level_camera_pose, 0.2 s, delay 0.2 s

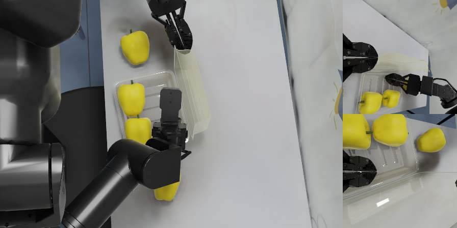R -1 1329 351, 3 86 51, 100 0 -5, 0. L 33 1197 501, 36 67 -65, -91 11 -39, 0. Camera 1347, 0 96 27, 100 0 0
R500832338503586551600500495000 L508799375536567435409511461000

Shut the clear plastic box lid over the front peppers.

R499832337503586550600500495000 L506798374534566433408510463000
